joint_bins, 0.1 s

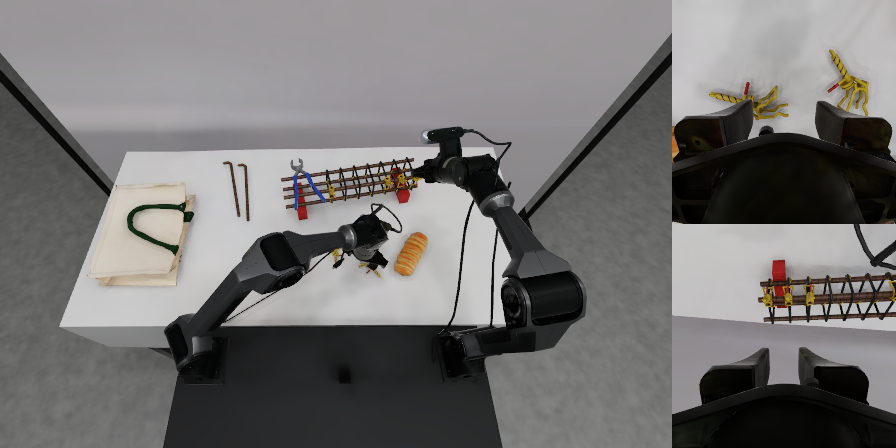R joints 5 86 -70 1 41 -1, 395 -246 324, 63 7 -77, -12 99 -1, 24. L joints -60 141 -107 12 60 -34, 278 -83 64, 16 5 -99, 52 84 12, 57. Camera -161 3 1003, 51 -1 -86, -1 -100 1

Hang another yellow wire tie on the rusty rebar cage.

128 128 128 128 128 128 65 128 129 125 127 130 114 148
